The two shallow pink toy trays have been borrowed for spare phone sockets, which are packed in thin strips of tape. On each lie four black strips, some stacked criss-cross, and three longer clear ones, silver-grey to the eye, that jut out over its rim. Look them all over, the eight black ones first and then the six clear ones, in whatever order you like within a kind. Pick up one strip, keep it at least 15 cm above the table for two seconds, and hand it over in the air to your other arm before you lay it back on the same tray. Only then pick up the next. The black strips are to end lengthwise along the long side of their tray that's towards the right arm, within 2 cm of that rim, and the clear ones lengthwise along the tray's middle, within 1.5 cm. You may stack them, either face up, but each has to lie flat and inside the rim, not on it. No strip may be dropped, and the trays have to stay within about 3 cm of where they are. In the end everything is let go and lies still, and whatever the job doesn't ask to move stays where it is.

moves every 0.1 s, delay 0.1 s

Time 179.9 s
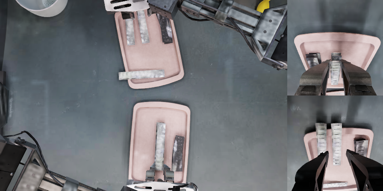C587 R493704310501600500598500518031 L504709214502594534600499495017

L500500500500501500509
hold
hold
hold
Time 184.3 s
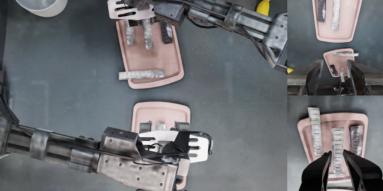C587 R497696300502600499599498513019 L506671242501596527600500498046

R515446440501508502490 L499502501
R517447440501508502490 L500504502
R516451445501507502490 L499506502
R515455449500507502490 L498508503
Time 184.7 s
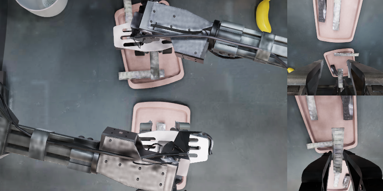C587 R502680279501600500600499503019 L506672242502596527600499498046

R512467462500505501490 L498506506
R510475473500504501490 L498505507
R506485486 L498504511
R503490495 L498504515
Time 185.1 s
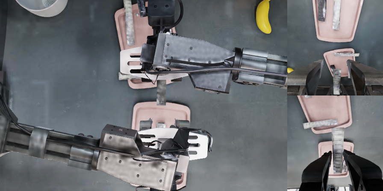C587 R505672268501600500600499499019 L506672244502596526600499498046

R501495500 L498503518
R500495500 L498503520
R500495500 L499504519
R500495500 L498504518
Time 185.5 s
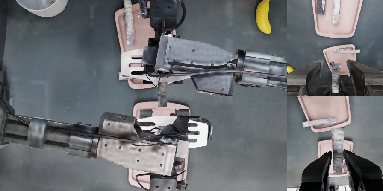C587 R506672268501600500600499498019 L506672250502596526600499498046

R500495501 L498504514
R499497501 L498504510
R499498501 L498504506
L498504503
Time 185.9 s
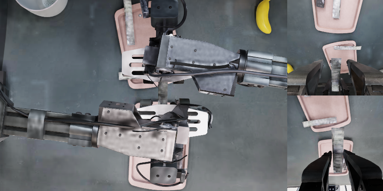C587 R506671268501600500600499498019 L506672254502596526600499498046

L498504502
L498503501
L498503501
L498503501
L499503501
L499502501
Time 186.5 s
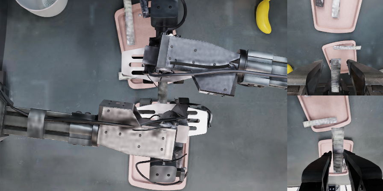C587 R506670268500600500600500498019 L506673254501596526600499498046

L499502501
hold
hold
hold
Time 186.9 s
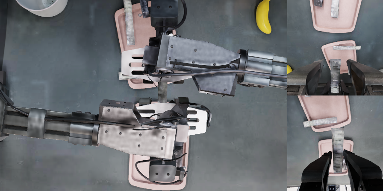C587 R506670268500600500600500498019 L505673254501596526600500498046

hold
L500500500500500500466
L500500500500500500466
L500500500500500500478
L500500500500500500495
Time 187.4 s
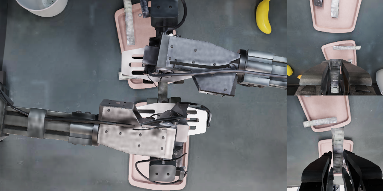C587 R506670268500600500600500498019 L505673254501596526600500498017

L500500500500500500495
L500500500500500500495
L500500500500500500505
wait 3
R500500500500500500524
R501501500500500499524
R500500500500500500517
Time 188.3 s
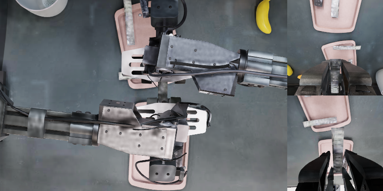C587 R506670268500600500600500498040 L505673254501596526600500498017

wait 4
R500499500
L500501500
R500495510 L500506499
R501492521 L500510499
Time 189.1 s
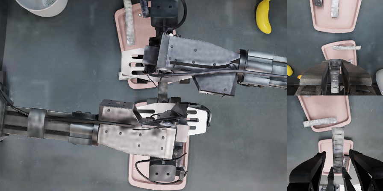C587 R506670268500600500600500498042 L505674254501596526600500498017

R498494544501495500500 L498522509499497499500
R495499561501490499500 L496533520498494500500
R488503574502480499500 L493543538496491500500
R483504578503471499500 L491548550495489499500
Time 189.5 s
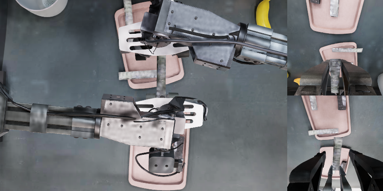C587 R503667286499600501599501512042 L504684260500597525600500502017

R479504571504464500488 L489549554494488499500
R477504561504460501488 L489548553494488499500
R477502539504463502493 L492544541495491499500
R479502521503468502500 L493543531496493500500
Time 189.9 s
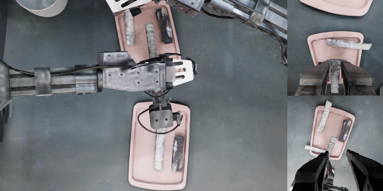C587 R496668308497600504582501557031 L501698280500598519599497516017

R485501507502479502500 L495535514497497501500
R491501501500488501500 L497528503
R496501499500495501500 L498523497
R497501499 L498522496
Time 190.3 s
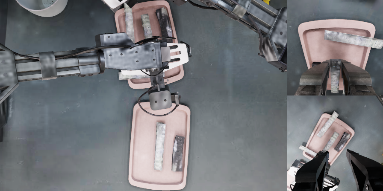C587 R492667311494600505570501571031 L500706284500599517598497519017

R498502498 L498518497
R499501498 L498516497
R499501497 L498513497
L498511497
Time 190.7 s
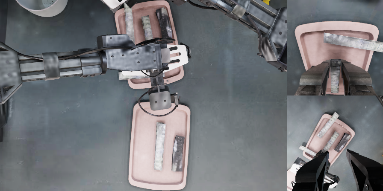C587 R492668311494600505570501572031 L500708284500599517598497518017

L498510497
L498510497
L498507497
L499504498
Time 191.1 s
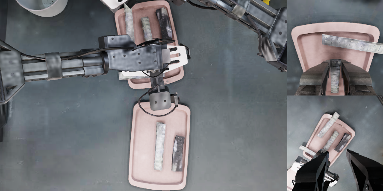C587 R492668310494600505570501572031 L499710283499599516598498518017

L500502498
L500502498
hold
hold
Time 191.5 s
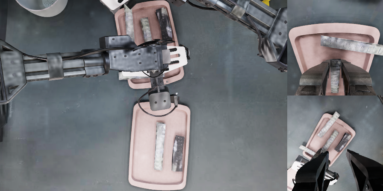C587 R492668310494600505569501572031 L499711283498599516598499518017

hold
hold
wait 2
L500499501500499500514
L499500501500499501509
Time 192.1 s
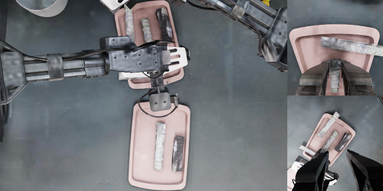C587 R492668310494600505569501572031 L499711283498599516598499519021

hold
hold
L502499500
L502499500
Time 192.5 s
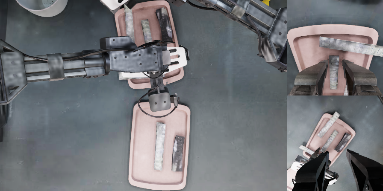C587 R492668310494600505569501572031 L499711283497599516598500519027

L502494501
L502490500
R500505494500496500500 L502481497501501499500
R500511488500491499500 L502475493
R499524473499483499500 L505462480502503498500
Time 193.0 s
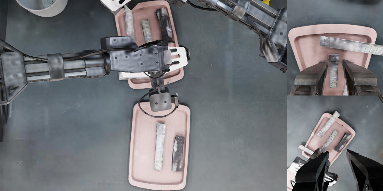C587 R492670309495600504566500575031 L499709282496599516598501519027

R498534460499476498500 L508454470503505498500
R498544450498470498500 L509449455504507498520
R498550444498466497500 L510446447504508499520
R499552443499466497500 L510444442504509499512
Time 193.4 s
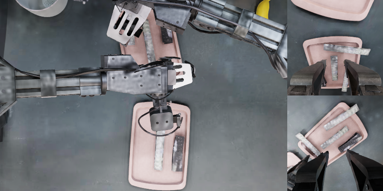C587 R492684294497600501536500593031 L501695268496598520599501512045

R499551444499467497500 L510442441505509498500
R500544452500472497500 L508446446505508498500
R500539459500476497500 L507450451504507498500
R501528475500486497500 L505464465503505499500
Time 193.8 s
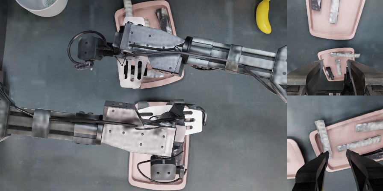C587 R491699277499600500500500600031 L505677248500597525600500501046

R502521487499492497500 L504477478502503500500
R503516496499497497500 L502488491
R503513499 L501494498
R504512499 L501498501
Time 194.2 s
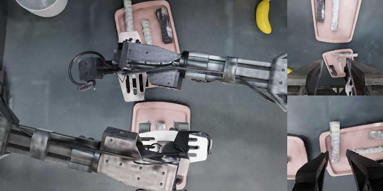C587 R490701274499600500493500600031 L505672242500596527600500499046

R503512499
R503512499
R503512499
R502509499
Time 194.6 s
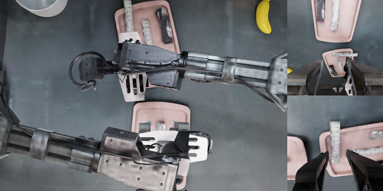C587 R491703273500600500493500600031 L505672242500596527600500499046

R501505499
R501502500
hold
hold
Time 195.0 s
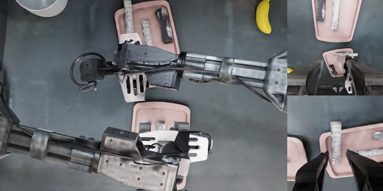C587 R491704273501600499493501600031 L505671242500596527600500499046

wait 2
R499503501
R498506501
R498512501
R498516501
R499515501
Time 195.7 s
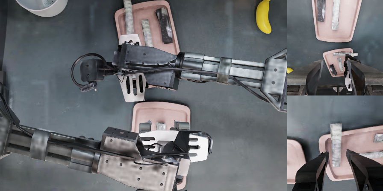C587 R490707273501600499493501600031 L505671242500596527600500499046

R500512501
R500507501
R500504501
hold
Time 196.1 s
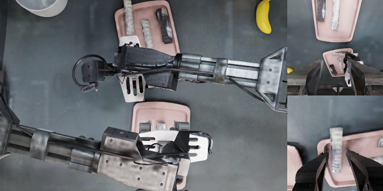C587 R490710273501600499493501600031 L505671242500596527600500499046

hold
hold
hold
R501500501500500500481
R500500499500500500481
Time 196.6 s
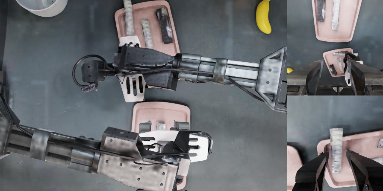C587 R490711273501600499492501600022 L505671242500596527600500499046

R500500500500500501489
R500499501500500501493
R500499500500500501493
R500499500500500500493
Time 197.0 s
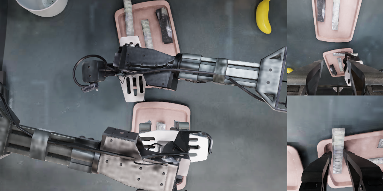C587 R490711273501600499493501600019 L505671242500596527600500499046

R500494500
R500489500
R501477500500503500490
R499466500501507502490
R500457499501519503490
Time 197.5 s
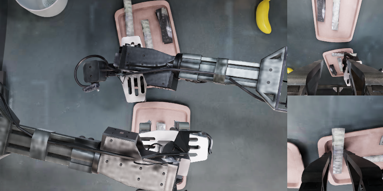C587 R493709273505600499496501600019 L505671242500596527600500499046

R502452498501529504490
R506451496502539504490
R510452495501546503490
R515453494501551502490
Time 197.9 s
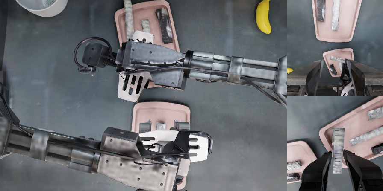C587 R495695272502600499542500591019 L505671242500596527600500499046

R517453493501553502490
R518454493501553501490 L500502501
R518455492501552501490 L500504502
R516460493501547501490 L500505502
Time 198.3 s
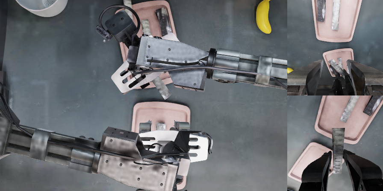C587 R501682270502600499590499543019 L506671242501596527600499499046

R514464493501542501490 L499507503
R511472494501530501490 L498506506
R509479494501520501490 L498504508
R505487495501510501490 L499502513
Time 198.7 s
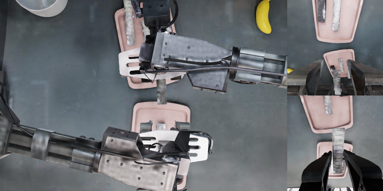C587 R505673269501600499600499501019 L506673242501596527600500498046

R503491496501504501490 L498500518
R501494497 L498500522
R501494497 L498498524
R501494497 L498495522
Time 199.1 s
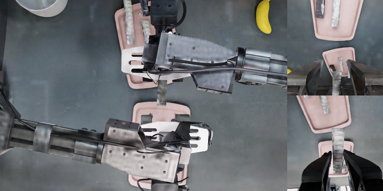C587 R506672269501600499600499497019 L506675248500596527600501499046

R501494497 L498494521
R500496498 L498494517
R500498500 L498494513
L498495509
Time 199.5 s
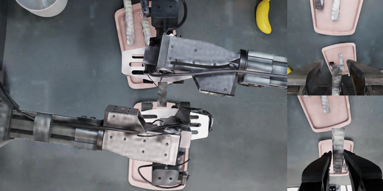C587 R506671268500600500600500497019 L506675253500596527600501499046

L498494506
L498494505
L498494504
L498494504
L498494504
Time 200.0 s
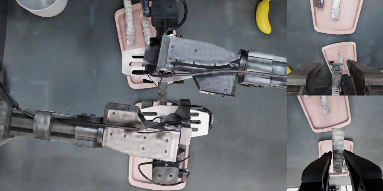C587 R506671268500600500600500497019 L506674253500596527600501499046

L498496504
L498498502
hold
hold
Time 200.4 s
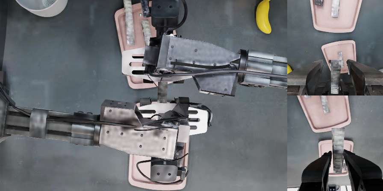C587 R506671268500600500600500497019 L505673254500596527600500499046

hold
hold
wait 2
L500501500500501500465
L500500500500501499465
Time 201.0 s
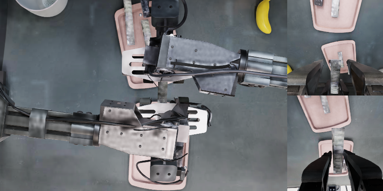C587 R506671268500600500600500497019 L505673254500596527600500499034

L500500500500500500478
L500500500500500500495
L501500500500500500495
L501500500500500500495
L501499500500500499505
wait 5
R500500500500500500524
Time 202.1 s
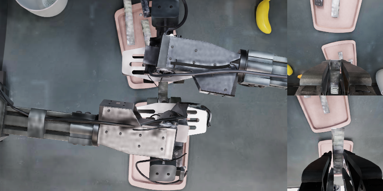C587 R506671268500600500600500497019 L505673254501596527600500498017

R500500500500500500524
R500500500500500500517
hold
hold
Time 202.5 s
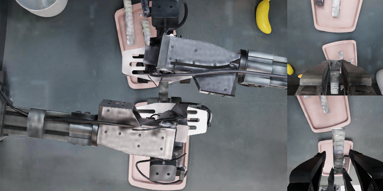C587 R506671268500600500600500497042 L506673254502596527600499498017

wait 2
R500499500 L499502500
hold
R500495514 L500506499
R500492529 L500510499
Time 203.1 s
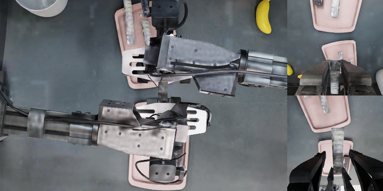C587 R506670268500600500600500498042 L505674254501596527600499498017

R496493553 L498522510499497500500
R492499571 L496532521498494500500
R485504569 L493542539496491500500
R479505558 L491546552495488499500
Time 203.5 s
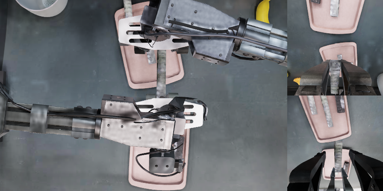C587 R503667288499600501600501498042 L504684260500597525600500502017

R476505532499500499489 L490548556495487499500
R477504513499500499488 L490547555495488499500
R485503503499500499493 L492543542496491499500
R492504501 L493542530496493500500
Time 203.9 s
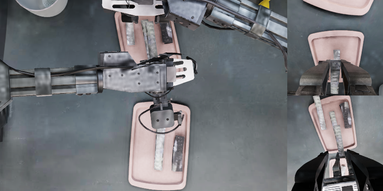C587 R496667297500600500600500497031 L501698280499598520598497518017

R496504499 L495534514497497501500
R497504500 L497528503
R498504499 L498524498
R498504499 L498521498
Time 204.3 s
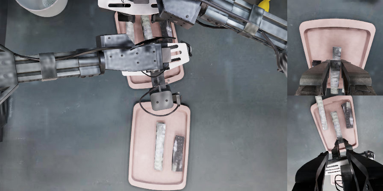C587 R495667297500600500600500497031 L500705284500598518598497521017

R499503499 L498518498
R499502500 L498515497
L498513498
L498511498
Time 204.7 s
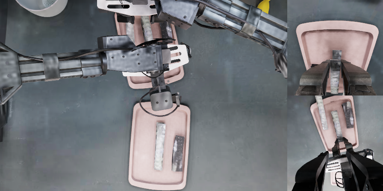C587 R495668296500600499600500497031 L500707284500598518598497520017

L498511498
L498510498
L498510498
L498507499
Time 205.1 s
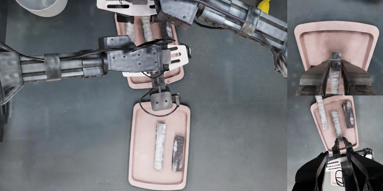C587 R495668297500600499600500497031 L500709284499598518598498520017

L499504499
L500502499
hold
hold
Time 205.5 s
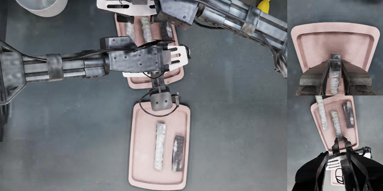C587 R495668296500600499600500497031 L499710283498598517598499520017

hold
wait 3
L500500500501500500514
L500500500501500500509
L500500499500500501505
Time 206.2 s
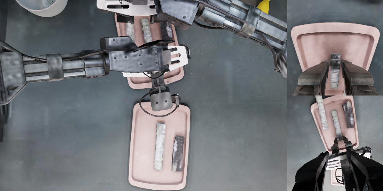C587 R495668296500600499600500497031 L499710284498598517598499520027

hold
hold
L502498500
R498507502500499500500 L503494500
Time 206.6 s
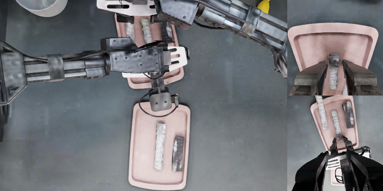C587 R495668296500600499600500497031 L499710283496598517598500520027

R496516505 L502489500
R491532511500497500500 L502481496
R489545516500496499500 L503474493501501499500
R487557520500495499500 L506462479501504498500
